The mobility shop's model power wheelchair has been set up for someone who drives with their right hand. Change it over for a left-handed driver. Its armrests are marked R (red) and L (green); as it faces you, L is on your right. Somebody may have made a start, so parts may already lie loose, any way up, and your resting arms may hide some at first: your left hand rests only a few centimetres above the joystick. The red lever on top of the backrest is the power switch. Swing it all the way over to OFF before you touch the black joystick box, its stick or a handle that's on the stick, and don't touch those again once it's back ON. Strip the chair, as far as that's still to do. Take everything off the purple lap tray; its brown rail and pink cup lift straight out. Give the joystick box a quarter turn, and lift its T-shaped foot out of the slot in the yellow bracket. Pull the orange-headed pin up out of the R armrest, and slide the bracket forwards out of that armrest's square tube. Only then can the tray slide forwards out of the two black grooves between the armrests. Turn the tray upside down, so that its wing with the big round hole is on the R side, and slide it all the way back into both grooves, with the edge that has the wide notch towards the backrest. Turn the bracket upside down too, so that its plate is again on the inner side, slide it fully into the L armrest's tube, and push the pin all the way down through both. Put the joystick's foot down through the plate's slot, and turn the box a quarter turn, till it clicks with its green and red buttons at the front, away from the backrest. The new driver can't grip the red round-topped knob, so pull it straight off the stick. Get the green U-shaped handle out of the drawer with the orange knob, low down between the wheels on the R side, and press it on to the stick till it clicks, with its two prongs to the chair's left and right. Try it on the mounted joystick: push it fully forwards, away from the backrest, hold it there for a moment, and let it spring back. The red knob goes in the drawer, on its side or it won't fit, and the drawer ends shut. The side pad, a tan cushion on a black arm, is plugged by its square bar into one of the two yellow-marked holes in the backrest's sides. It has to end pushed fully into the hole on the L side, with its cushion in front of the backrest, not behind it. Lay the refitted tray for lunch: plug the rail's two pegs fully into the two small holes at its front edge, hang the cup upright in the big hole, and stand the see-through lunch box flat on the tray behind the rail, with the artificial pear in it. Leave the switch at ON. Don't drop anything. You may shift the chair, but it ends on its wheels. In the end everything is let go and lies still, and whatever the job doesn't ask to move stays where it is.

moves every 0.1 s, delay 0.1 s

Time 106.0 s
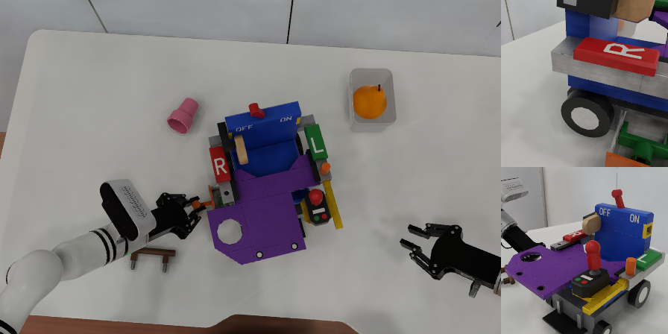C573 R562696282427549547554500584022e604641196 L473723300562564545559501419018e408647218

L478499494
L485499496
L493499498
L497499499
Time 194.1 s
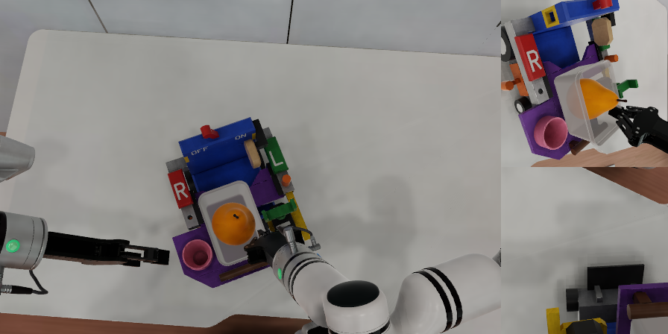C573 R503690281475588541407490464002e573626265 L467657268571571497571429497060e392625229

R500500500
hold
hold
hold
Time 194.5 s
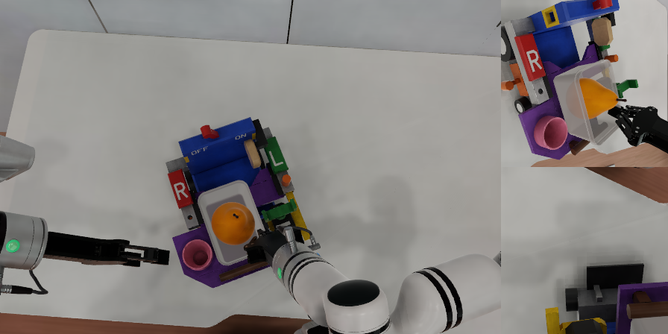C573 R503690282475588540407490464002e573626265 L467657268571571497571429497060e392625229

hold
R500500500501500500514 L501503507500499500460
R500500500501500500512 L502506515500498500460
R500500499500500500509 L505512532500495500460
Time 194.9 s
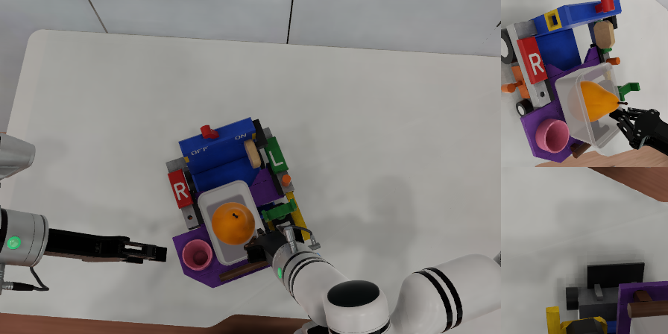C573 R503690282475588541407490464008e573626265 L467658270570571498571429498038e393626230

L506517545500493500472
R501497497496500500500 L508519552500492500484
R502493496491500500500 L509521554500492500500
R505485494482500501500 L509520552500492499500
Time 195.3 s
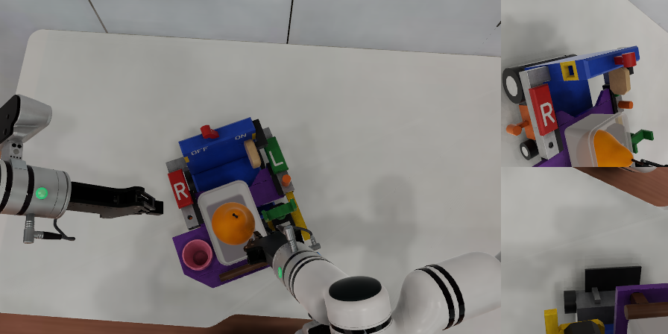C573 R503689281475589537407488464013e574624265 L469665289570571506571430505000e398627238

R508478490475501501500 L508519550500492499500
R508472511478506505500 L507517543500493499500
R506470531483510509500 L507515537499495499500
R506473544488513511500 L514511530499496500500
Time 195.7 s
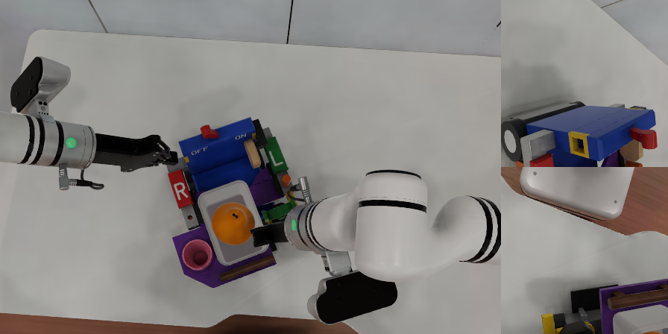C573 R505680283469595510407473474013e580617267 L472673308569571513570429513000e405628248

R504475546490513512500 L521507526500497500500
R503477545491513511500 L524503516
R503478543491512510500 L522502510
R501483530494507507500 L520501506
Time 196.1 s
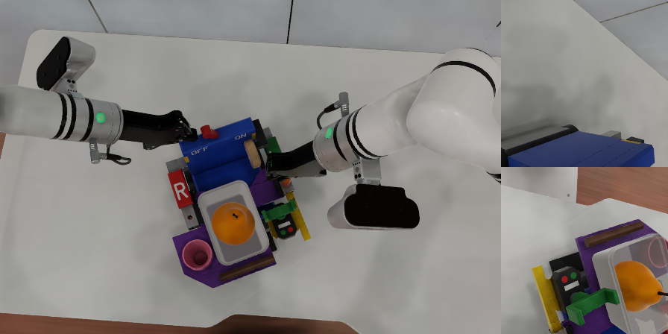C573 R507669302455589504411455496013e583613267 L479676318569571516569429516000e412628255

R500489517496504504500 L518500506
R499496506498502502500 L517503504
L518500505
L512500503
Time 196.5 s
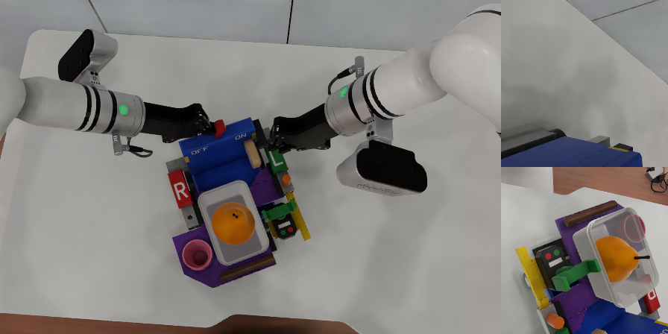C573 R508665309450586502414450503013e581610268 L486676320569571516569429516000e416627258

L505501500
L502501499
L502501499
L502501499
L502501499
L502501499
L502501499
L493497496
L484493493
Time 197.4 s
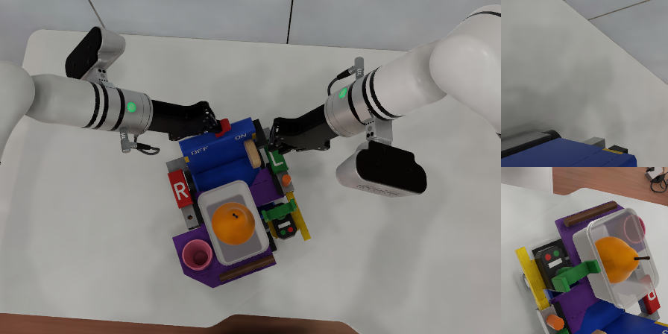C573 R507665309450586502414449503013e581610268 L488675320569571516569429515000e416627258

L480485493
L482480494
L488483497
L492490498
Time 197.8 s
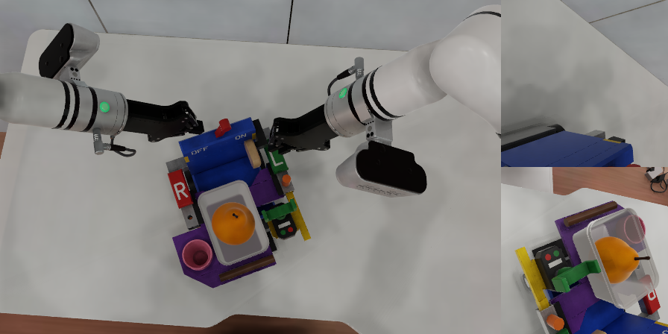C573 R507665309450586502414450503013e581610268 L481669318569571516569429515000e412625257

L498495498
L500498499
hold
hold
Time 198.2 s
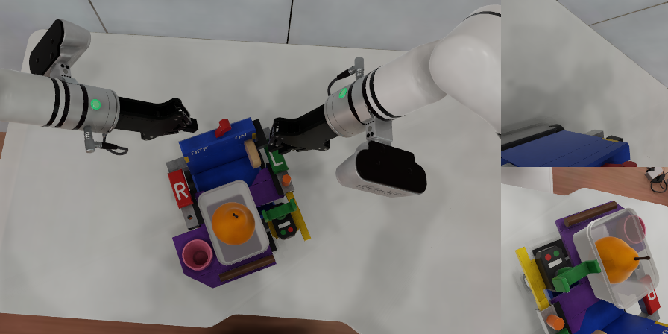C573 R507665309450586502414450503013e581610268 L479668318569571516569429515000e411624256

hold
hold
hold
hold
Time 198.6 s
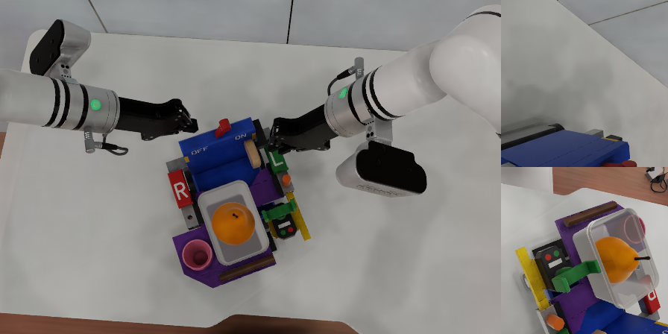C573 R507665309450586502414450503013e581610268 L479668318569571516569429515000e411624256

hold
hold
hold
hold
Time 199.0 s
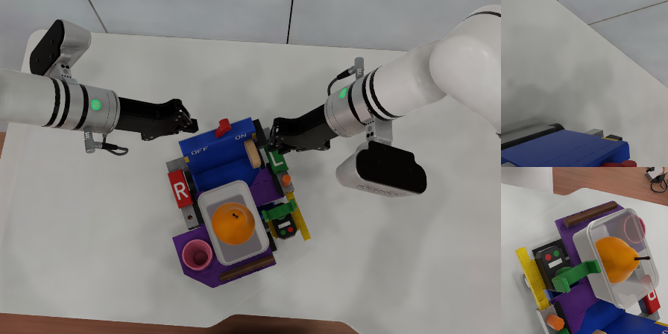C573 R507665309450586502414450503013e581610268 L479668318569571516569429515000e411624256

hold
hold
hold
hold
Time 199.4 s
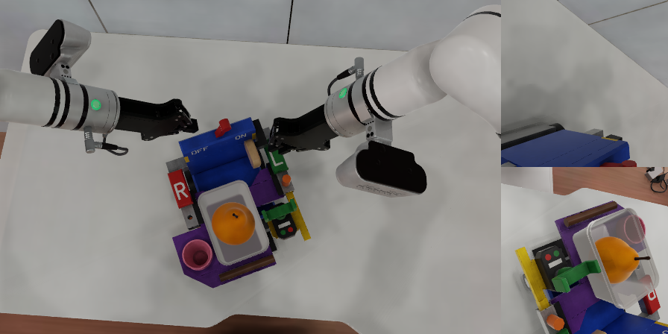C573 R507665309450586502414450503013e581610268 L479668318569571516569429515000e411624256

done
